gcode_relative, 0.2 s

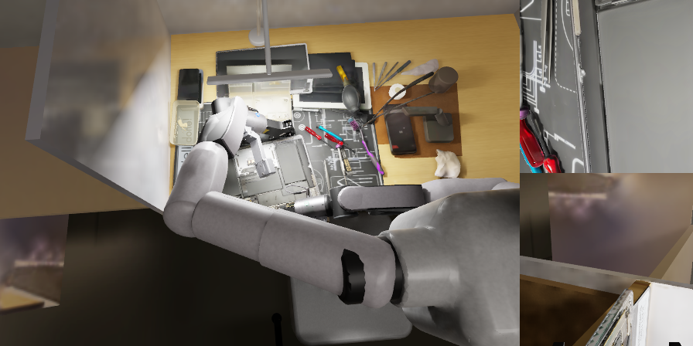R 141 378 34, -1 91 -42, 0 42 91, 70. L 403 233 12, 10 -72 -69, -7 69 -72, 0. Camera 12 361 899, 29 -2 -96, -8 -100 0

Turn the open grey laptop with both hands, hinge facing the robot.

T1 G91 G1 X4.5 Y3.9 Z0.2 A1.9 B-0.3 C-1.2 S70.4
T2 G91 G1 X-2.3 Y-6.5 Z0.0 A0.2 B-0.1 C-2.8 S0.0
